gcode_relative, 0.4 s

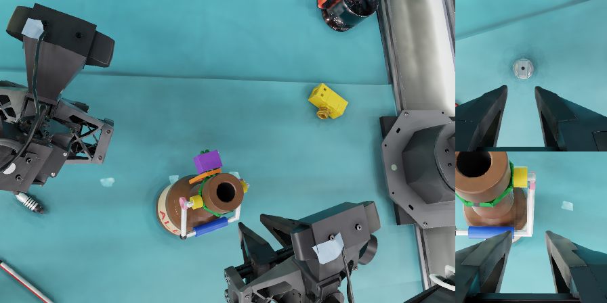R -85 -66 138, 66 15 -74, 25 -97 2, 25. L 75 164 76, 47 -16 -87, -30 -95 1, 21. Camera -114 199 696, 19 -38 -90, -9 -92 37

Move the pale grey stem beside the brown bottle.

T1 G91 G1 X0.0 Y0.0 Z0.0 A0.0 B0.0 C0.0 S26.0
T2 G91 G1 X2.5 Y-1.3 Z-1.8 A0.1 B-0.3 C-0.5 S22.3
